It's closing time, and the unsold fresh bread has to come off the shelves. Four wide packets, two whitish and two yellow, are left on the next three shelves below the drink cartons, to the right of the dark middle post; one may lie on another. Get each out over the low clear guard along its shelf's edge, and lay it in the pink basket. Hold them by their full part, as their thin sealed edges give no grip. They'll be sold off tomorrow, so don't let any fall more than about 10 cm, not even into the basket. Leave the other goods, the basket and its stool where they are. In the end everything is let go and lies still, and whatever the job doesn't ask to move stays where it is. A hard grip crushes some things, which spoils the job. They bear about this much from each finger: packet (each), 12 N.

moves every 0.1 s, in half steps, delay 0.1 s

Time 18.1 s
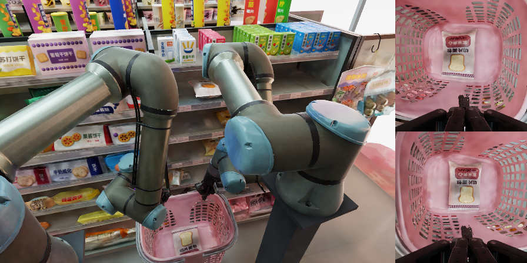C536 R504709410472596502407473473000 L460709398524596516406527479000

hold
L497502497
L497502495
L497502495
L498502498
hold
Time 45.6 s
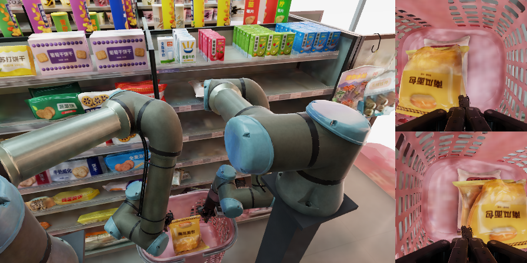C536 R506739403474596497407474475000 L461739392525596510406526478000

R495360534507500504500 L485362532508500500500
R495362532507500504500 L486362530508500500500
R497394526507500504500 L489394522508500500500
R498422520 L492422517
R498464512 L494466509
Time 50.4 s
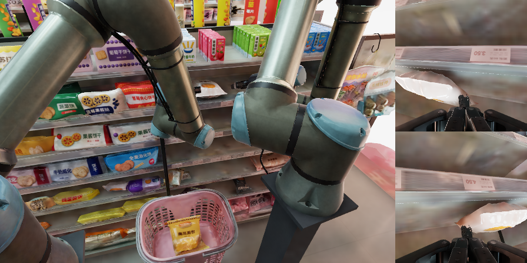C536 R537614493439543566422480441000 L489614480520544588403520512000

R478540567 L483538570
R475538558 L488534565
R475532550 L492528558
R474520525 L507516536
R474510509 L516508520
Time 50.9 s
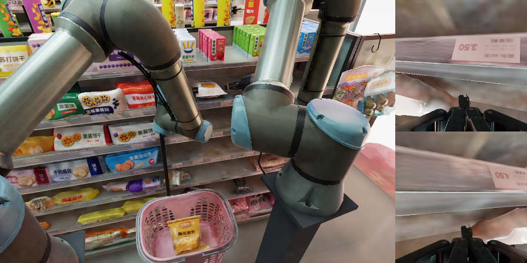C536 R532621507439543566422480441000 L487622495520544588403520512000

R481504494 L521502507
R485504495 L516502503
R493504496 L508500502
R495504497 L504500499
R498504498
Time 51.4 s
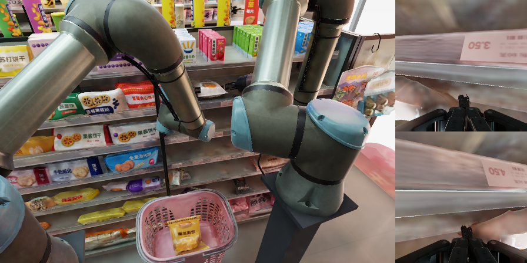C536 R528622507439543566422480441000 L490622497520544588403520512000

R498504498
R498504498
R498504498
hold
R500496498 L502494498
R500490498 L502488498
R501476496 L501474496
R501466496 L500462498
R503468497 L500464498
R502476498 L502472498
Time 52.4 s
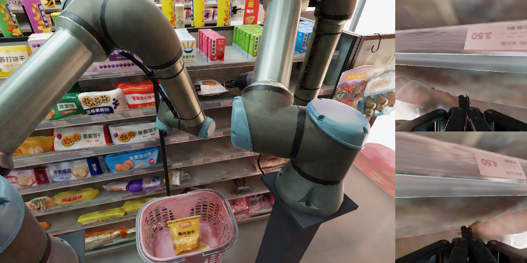C536 R528618506439544566422479441000 L490619496520544588403520512000

R502488500 L502484498
R500494500 L502490500
L500494500
L500494500
L500494500
L502494502
L502496502
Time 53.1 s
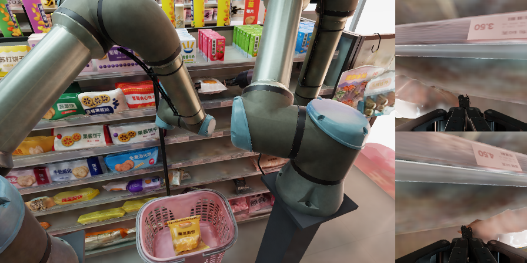C536 R528616506439544566422479441000 L490616496520544588403520512000

hold
hold
hold
hold
R499494484 L501494484
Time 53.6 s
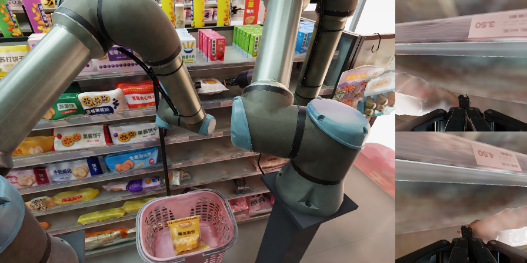C536 R528616506439544566422479441000 L490616496520544588403520512000

R498490469 L500490469
R498480434 L500482434
R498476414 L498478414
R498472395 L498472393
R496472395 L496472393
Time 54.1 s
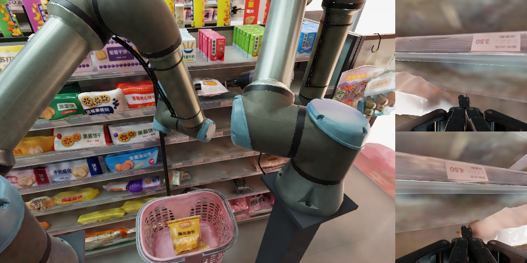C536 R528613494439544566422479441000 L490613484520544588403520512000

R491474388491498496500 L492474386491500496500
R490476383481498494500 L488478381481500494500
R487484379471500492500 L485484378471500492500
R486492381471502492500 L485490378471500492500
R480528393471500492500 L480526393469500491500
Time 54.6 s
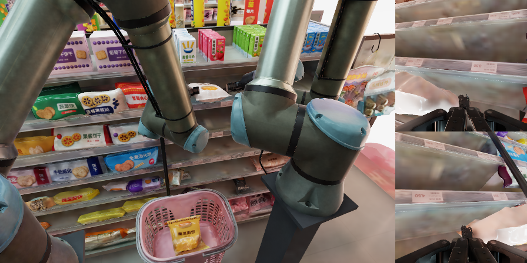C536 R526607467440554560421475443000 L488608457522554582404525509000

R479560408471500492500 L479560408471500492500
R474600421469500491500 L475600423471500494500
R473614427469500491500 L472616429471500494500
R471626433471500494500 L469628432471502494500
R472626431471500494500 L469628432471500492500
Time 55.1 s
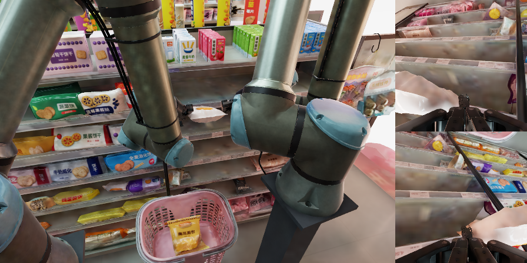C536 R520624448444570545419468450000 L483624438526570567405532503000

R472626431471502494500 L469628432471500492500
R472626431469500491500 L469628432471500492500
R473626433469502491500 L469628432471502494500
R474626431471500492500 L469628432471500494500
R474624431471502492500 L469626432471500494500
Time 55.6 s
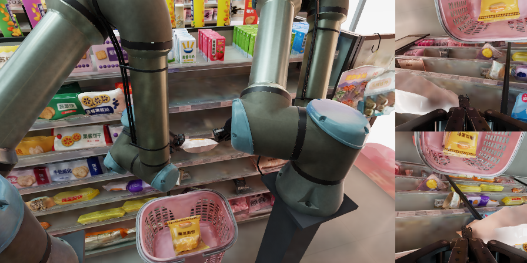C536 R514653432449581528417462459000 L477653422531581550408538496000

R472624431471500492500 L469626432471500492500
R471626433469500491500 L469626432471500492500
R472626431471500494500 L471626433471500492500
R473626433471500494500 L471626433471500494500
R474624431471502492500 L471626433471500494500
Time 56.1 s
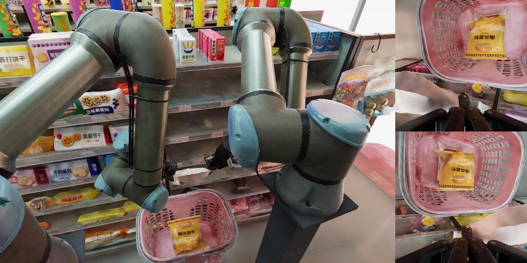C536 R508681417454588509415459468000 L470681407536588530410541486000

R473626443475500493500 L471628443475500495500
R475626454479500493500 L473628455479500493500
R480630488496500499500 L478632487496502499500
R485630513510500502500 L483632513510502502500
R492628517511500504500 L488628518513500505500
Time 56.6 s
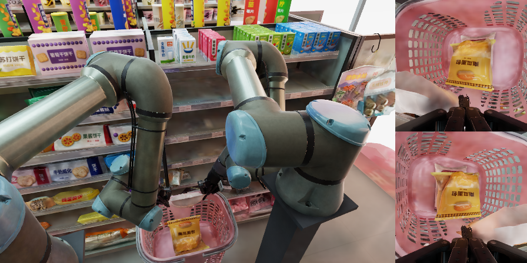C536 R502710409458590497413458474000 L465710399539590518411542481000

R497620505 L493622505
R503592486494500499500 L499594485494500499500
R505568477490500498500 L503570474488500498500
R511546457485500495500 L508546455482500496500
R514542446481500494500 L510542443482500496500
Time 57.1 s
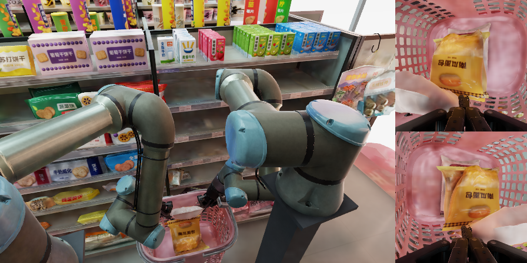C536 R502732408457590497413458473000 L465732398539590518411542481000

R516542442483500492500 L511542439482500498500
R516546446486500491500 L510548445485500501500
R510542461491500492500 L506544462489500504500
R507534477493500494500 L503536476493500503500
R502520490 L500518490
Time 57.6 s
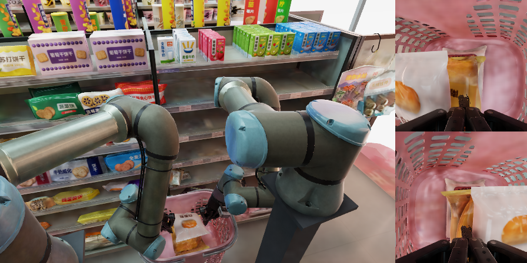C536 R505741398462592488411460478000 L467741388539592508411540476000

R501510494 L498510491
R501502496 L497502495
L497502495
L497502495
L497502495
L497502497
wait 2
R500504500 L500504498
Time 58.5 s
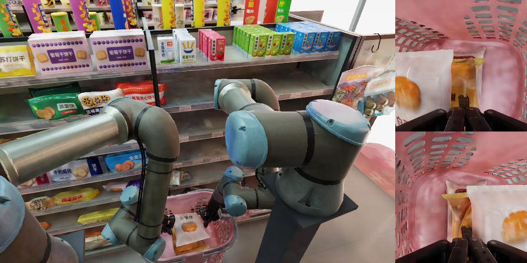C536 R506743397463592487411461478000 L467743387539592507411540476000

R500506500 L500508498
R500512498 L500514498
R502516498 L500518500498500500500
R508512500501500494500 L494512499497502505500
R512504502502500488500 L490502498496502511500
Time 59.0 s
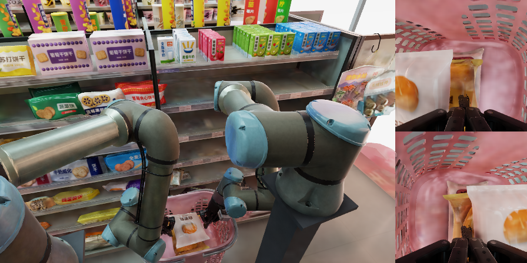C536 R506745396463592487411461478000 L467745386539592506411539476000

R510468510507500487500 L487466505501500515500
R506436522510500492500 L488436516504500509500
R502400531511500498540 L484400525509500506540
R503388535512500502540 L481388531512500502540
R503374542511500504540 L474374535512500502540
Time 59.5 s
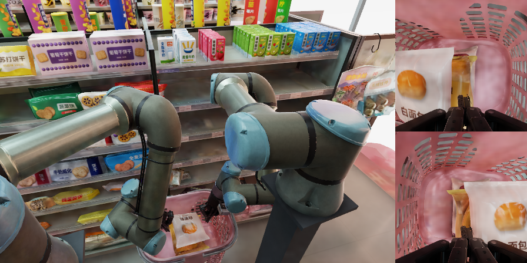C536 R507736399469595491408468477001 L464736387532595507408533476002

R505372544512500502540 L467370538512500502540
R504368548510500502540 L465366538512500502540
R505370546512500502540 L463368537512500502540
R502398537510500502535 L473398529508500502536
R500426527508500502522 L479426522506500501524
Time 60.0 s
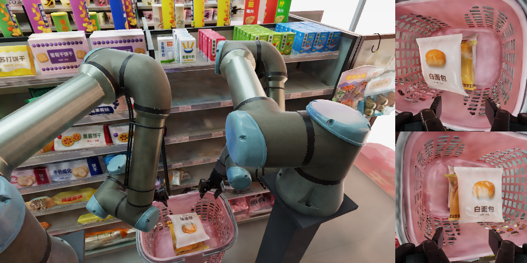C536 R509705409467594500409468474072 L456705395530594516408533479070

R501464515502500500509 L492466510504500501512
R501484504 L494484507
L501496504
hold
hold
